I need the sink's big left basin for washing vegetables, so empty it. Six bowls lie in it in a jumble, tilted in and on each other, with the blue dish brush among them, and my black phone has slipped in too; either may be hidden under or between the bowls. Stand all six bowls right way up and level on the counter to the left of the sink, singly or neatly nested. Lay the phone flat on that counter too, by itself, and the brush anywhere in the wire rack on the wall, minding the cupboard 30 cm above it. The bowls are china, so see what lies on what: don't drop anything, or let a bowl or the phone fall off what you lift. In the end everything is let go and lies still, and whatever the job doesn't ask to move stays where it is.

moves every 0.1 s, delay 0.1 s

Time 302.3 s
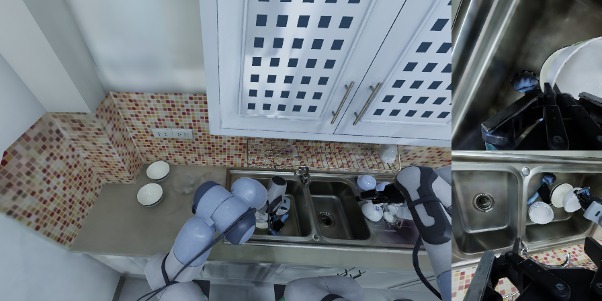C548 R647697353468591525405468496088e598630239 L561789372497599488455509589005e498647319

L502504503
L502504503
L502504503
L502504503
L502504503
L503503503
L503502504
L504501504
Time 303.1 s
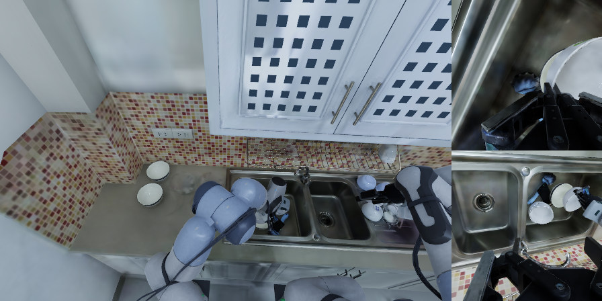C548 R647697353468591525405468496088e598630239 L561790372496599487455509589005e499647319

L504501504
L503500502
hold
hold
hold
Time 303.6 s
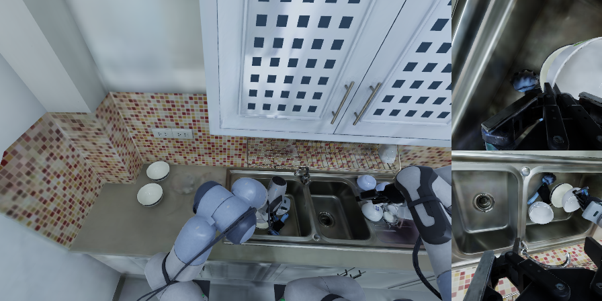C548 R647697353468591525405468496088e598630239 L562790372497599488455509589005e499647319

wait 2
L489485502501499500496
L479470504502498501496
L462452508503498501496
L447438509504497502496
L431434509504497502496
L422436509504497502496
